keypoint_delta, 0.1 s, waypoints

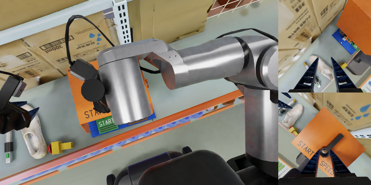R -83 625 120, -23 96 13, 47 -1 88, 32. L -337 679 83, 18 91 38, 90 0 -43, 40. Camera 846, 0 98 19, 100 0 0

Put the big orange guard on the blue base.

R500511499517500526486500470 L499499500497500502505501498
